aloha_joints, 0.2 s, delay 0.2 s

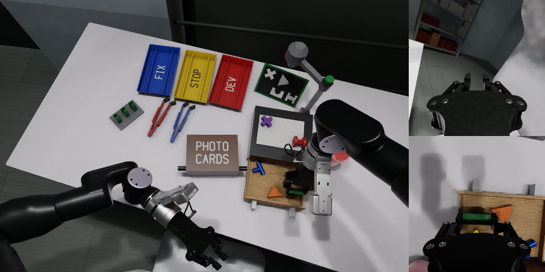R joints 101 35 -125 -84 -6 -59 55, 359 -226 77, -31 -5 -95, -14 99 0, 41. L joints -20 53 60 -115 -52 14 -59, 131 -48 167, -44 -90 -1, -80 39 46, 20. Camera 151 -11 855, 36 9 -93, 24 -97 0
[-0.348, 0.933, 1.052, -2.008, -0.915, 0.251, -1.032, 0.29, 1.766, 0.619, -2.176, -1.467, -0.103, -1.028, 0.957, 0.62]

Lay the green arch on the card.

[-0.348, 0.933, 1.052, -2.008, -0.915, 0.251, -1.032, 0.29, 1.872, 0.801, -2.078, -1.803, -0.376, -0.681, 0.920, 0.00]
